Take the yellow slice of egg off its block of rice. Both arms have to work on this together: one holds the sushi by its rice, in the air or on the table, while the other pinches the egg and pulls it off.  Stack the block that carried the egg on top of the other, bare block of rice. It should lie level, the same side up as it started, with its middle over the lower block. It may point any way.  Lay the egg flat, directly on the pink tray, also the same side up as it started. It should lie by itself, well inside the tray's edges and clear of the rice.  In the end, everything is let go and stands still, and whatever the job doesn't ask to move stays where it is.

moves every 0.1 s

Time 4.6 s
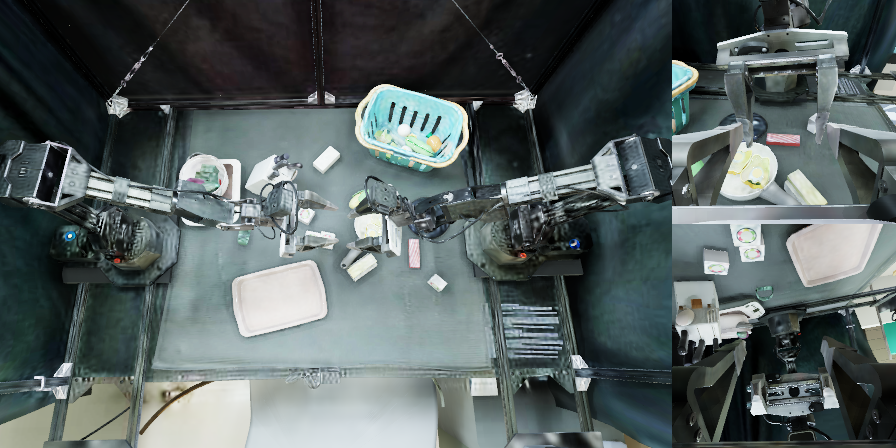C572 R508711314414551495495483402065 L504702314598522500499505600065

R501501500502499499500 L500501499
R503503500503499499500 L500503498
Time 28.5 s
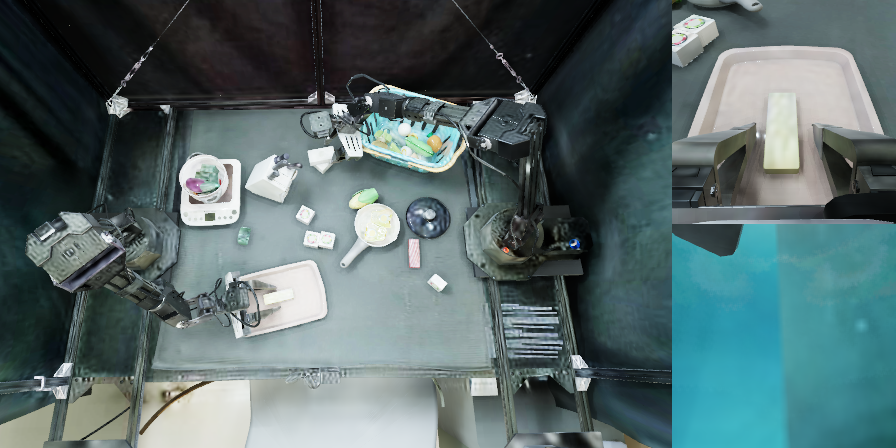C572 R496745379451587489526502403051 L468753283586546523475498597044

R507510497
R508510497499499497500
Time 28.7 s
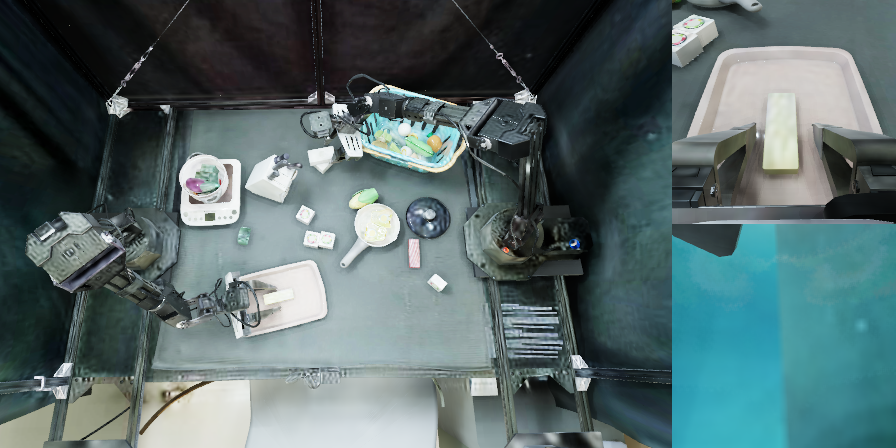C572 R496745379451586489526502403051 L468753283586546523475498597044

R508504497499499497500 L499496500
R507498497499499497500 L498494500
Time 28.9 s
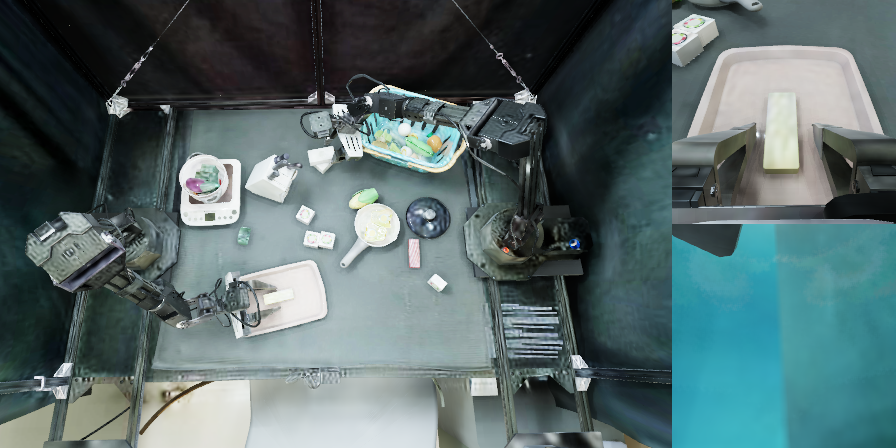C572 R497745379452587488526501404051 L468753283586546523475498597044

R506484498 L496486500500500499500
R504471499 L493481499500499498500
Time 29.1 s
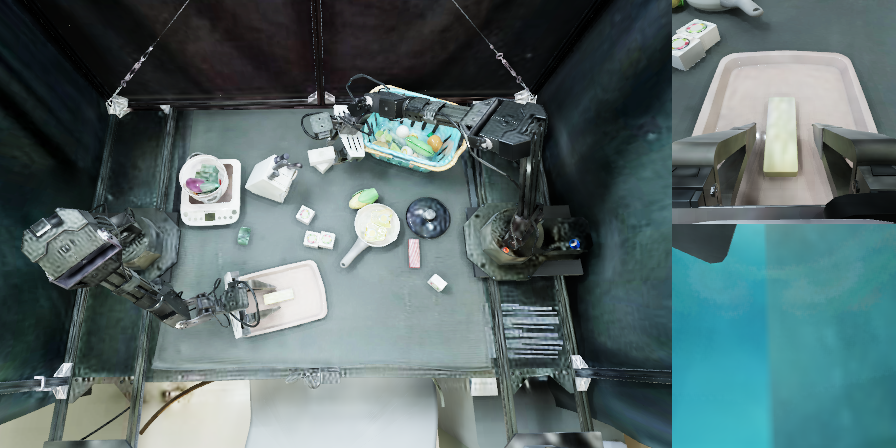C572 R499745378455588486527499404051 L467751283586546523475498597044

R504459490 L489477498
R503452480 L486476499
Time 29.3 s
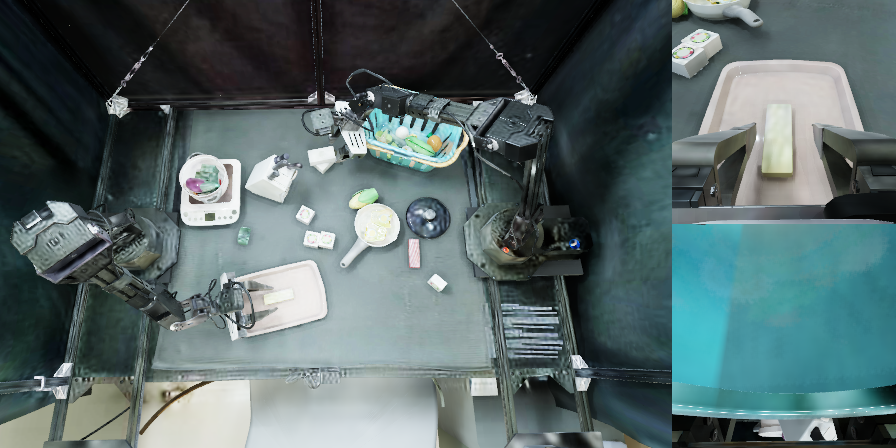C572 R500739377455588487526499403051 L466747282586545524474498597044

R504462472 L486479500
R504477467 L487484501500500501500
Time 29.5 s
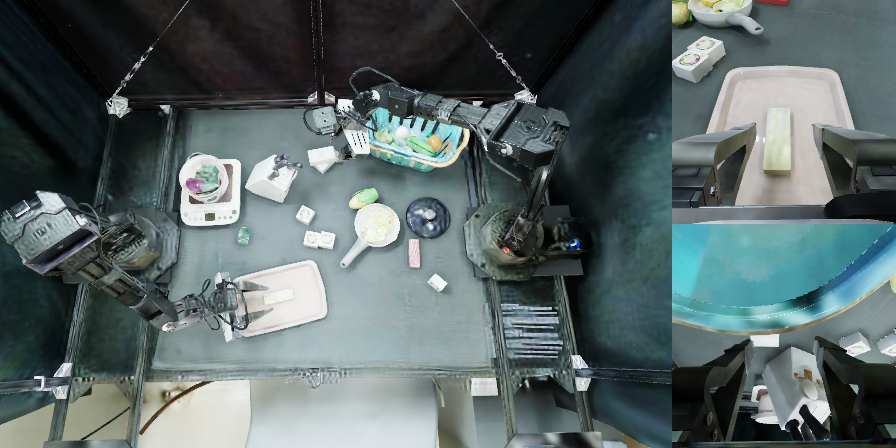C572 R501734373455588487526499403051 L464743281586545524474499597044

R505486470 L489489501
R504488476 L491492501
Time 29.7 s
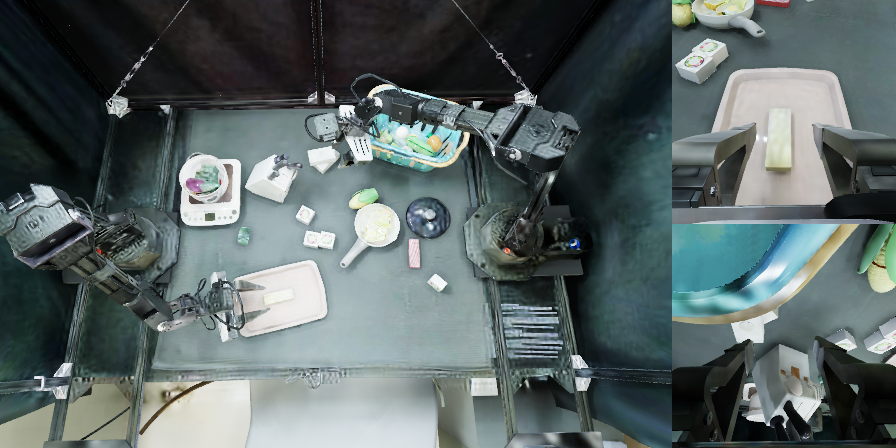C572 R502733369455588487526499404051 L462741281586545524474499597044

R503489481 L492494501
R502491483 L493495502
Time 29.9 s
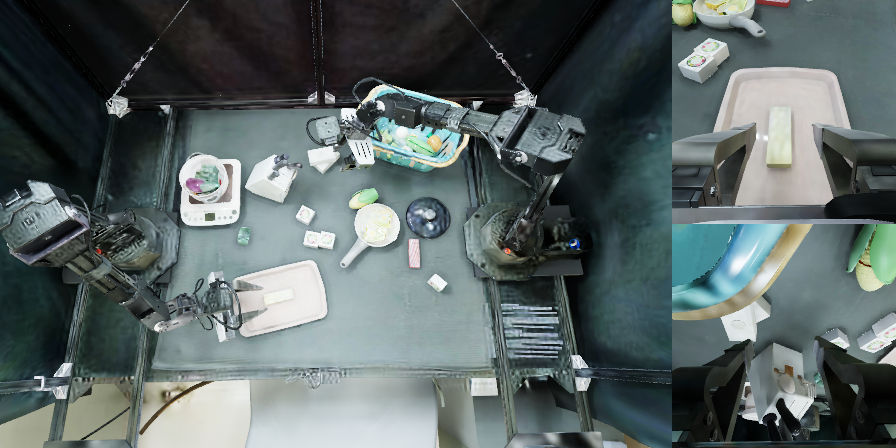C572 R503732366455588487526500404051 L461740281586546524474499597044

R502491485 L494495502
R502493486 L495496502501501500500
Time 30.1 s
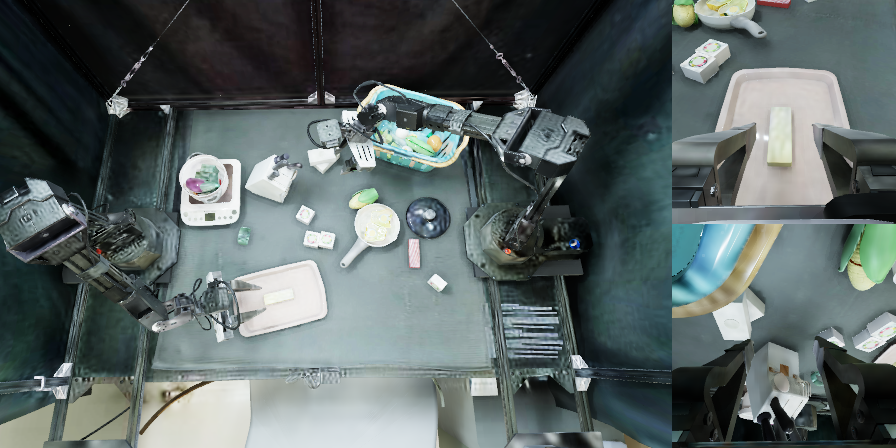C572 R503732365455588487526500404051 L461740281586546523474499597044

R501492487 L495496502
R501493487 L495497502
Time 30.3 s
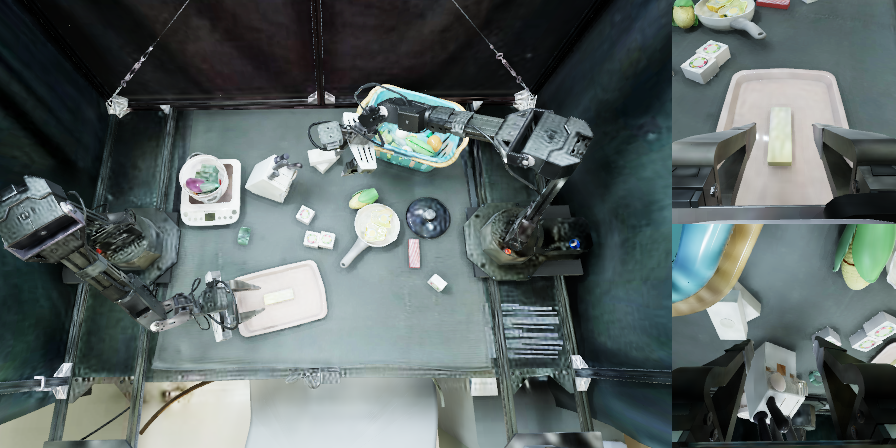C572 R504731363455588487526500404051 L460739281586545523475499597044

R501493487 L495497502
R500493491 L496498502
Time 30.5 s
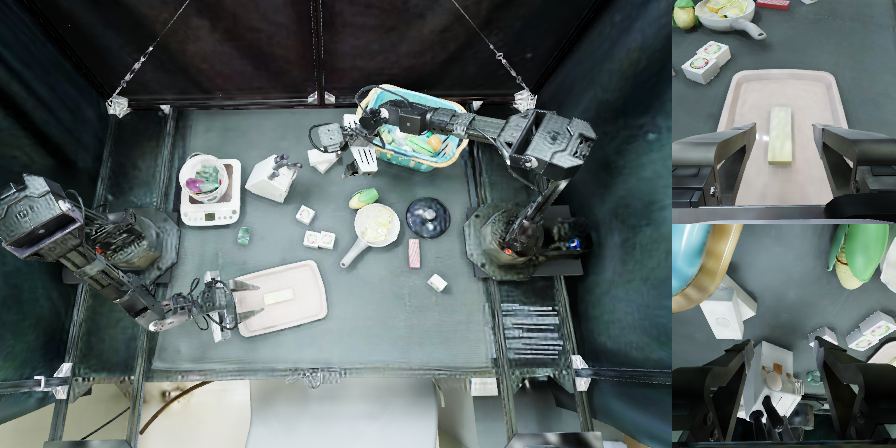C572 R504731362455588487526500404051 L460738281586545523475499597044

R499493493 L497499502
R499494495 L498500502
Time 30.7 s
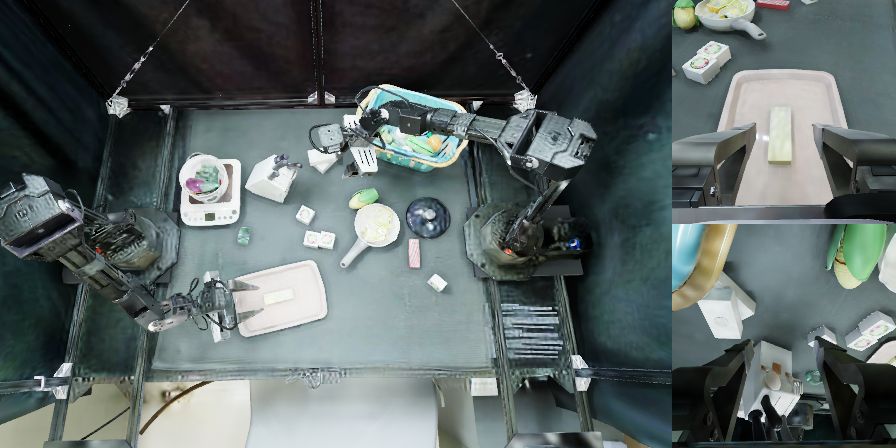C572 R504731362455588487526500404051 L460738281586546523475499597044

R499494495 L498500502
R499495495 L498500502
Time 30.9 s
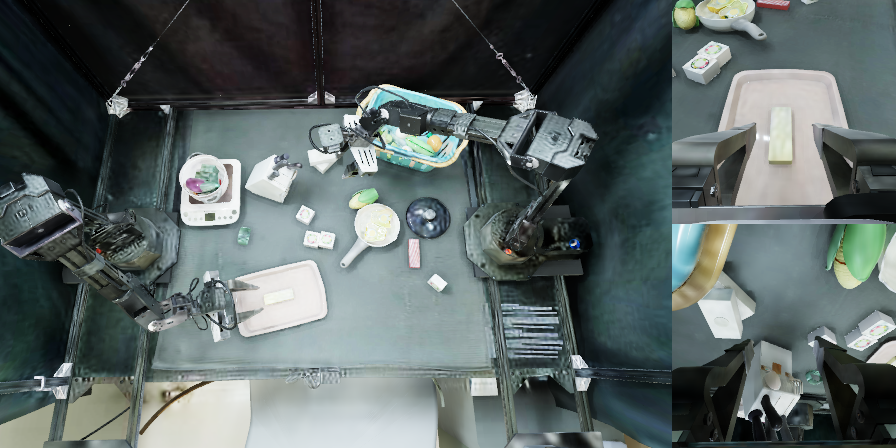C572 R504731362455588487526500404051 L460738281586545523475499597044

R499495495 L498500502
R499496496
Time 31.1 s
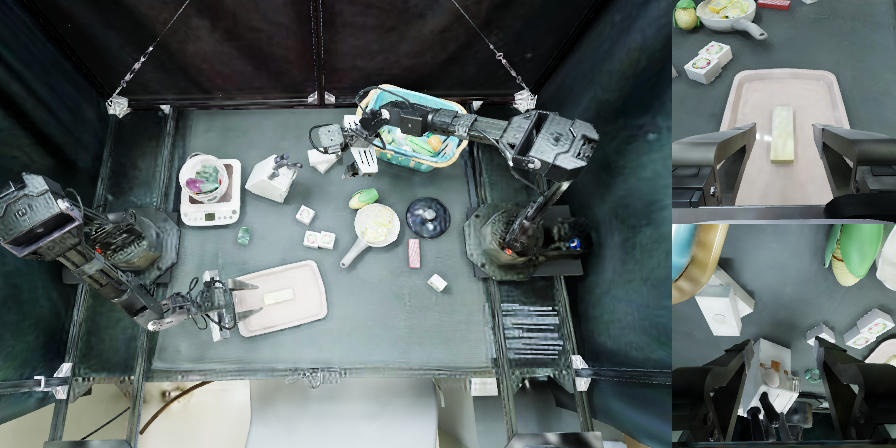C572 R504730361454588488526500404051 L459738281586545523475498597044

R500498497
R500498499
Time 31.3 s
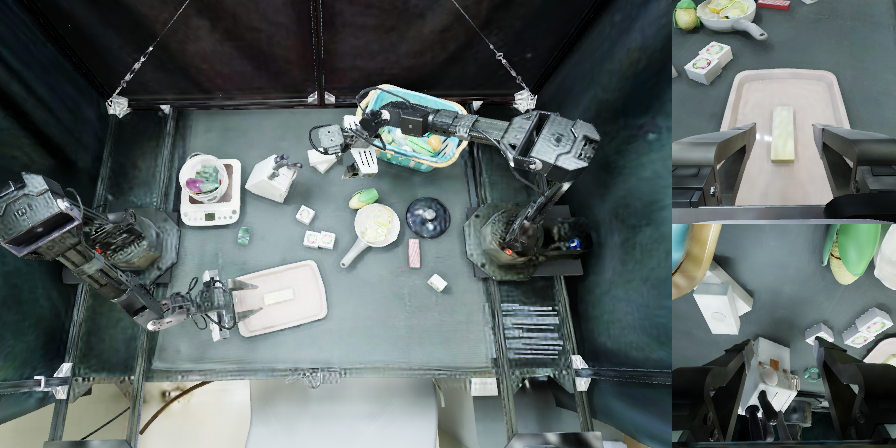C572 R504730360454588488527500404051 L459738281586545523475498597044

hold
hold
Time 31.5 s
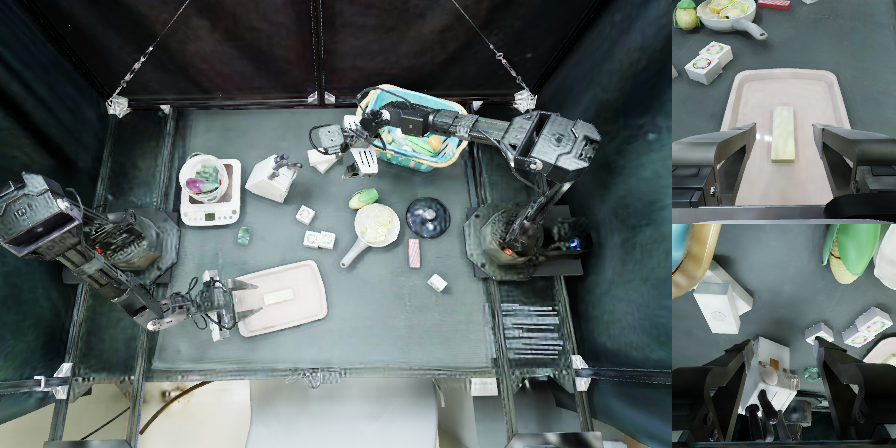C572 R504729360454588488527500404051 L459738281586545523475498597044

hold
hold
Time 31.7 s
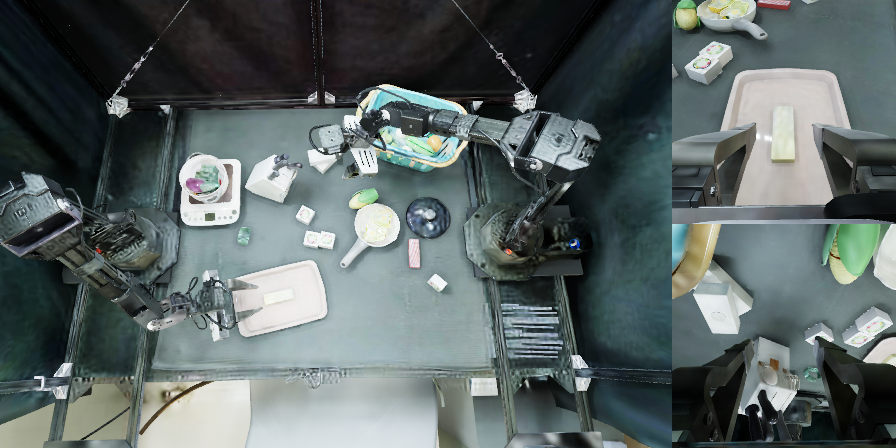C572 R504729360454588488527500404051 L459738281586545523475498597044

hold
hold
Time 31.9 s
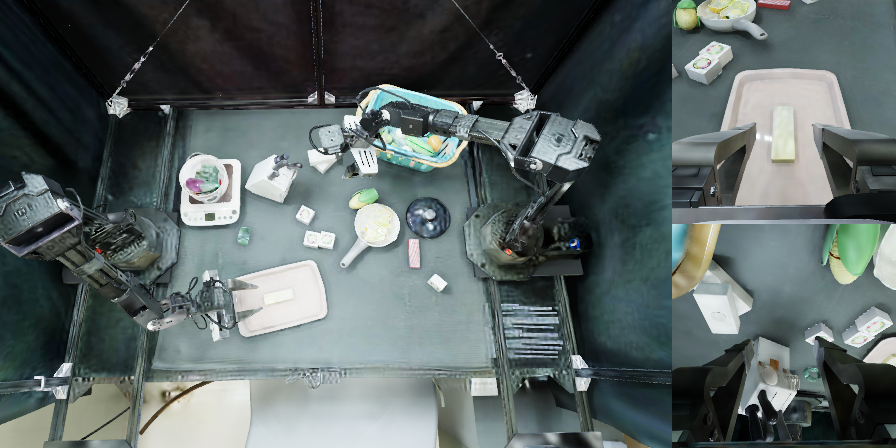C572 R504730360454588488527500404051 L459738281586545523475498597044

hold
hold
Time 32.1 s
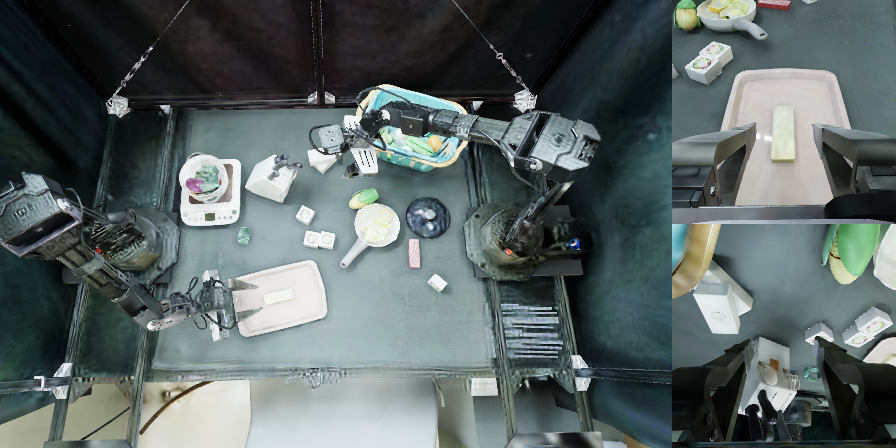C572 R504730360454588488527500404051 L459738281586545523475498597044

hold
hold
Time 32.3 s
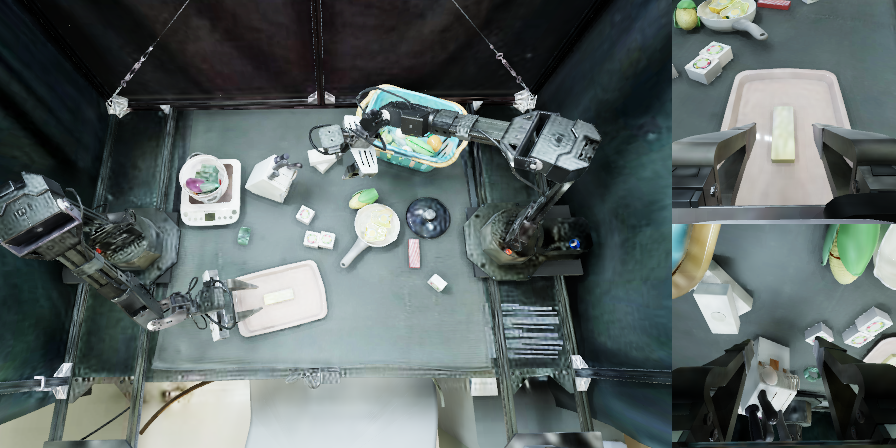C572 R504730360454588488527500404051 L459738281586545523475498597044

hold
hold
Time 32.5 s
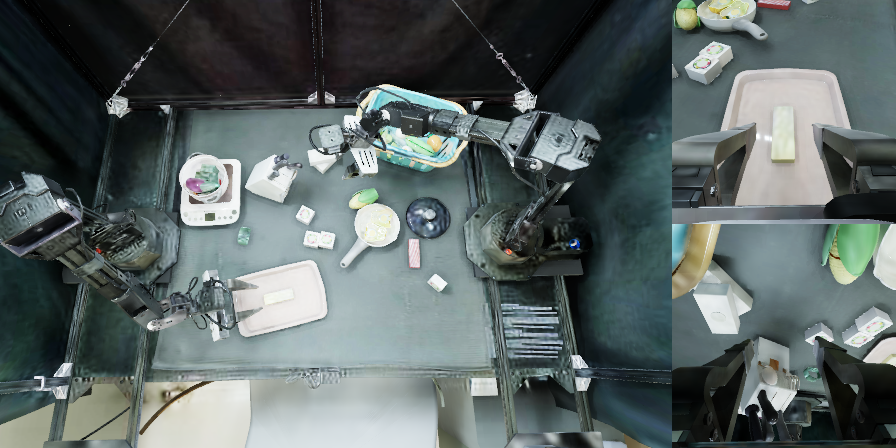C572 R504730360454588488527500404051 L459738281586545523475498597044

done
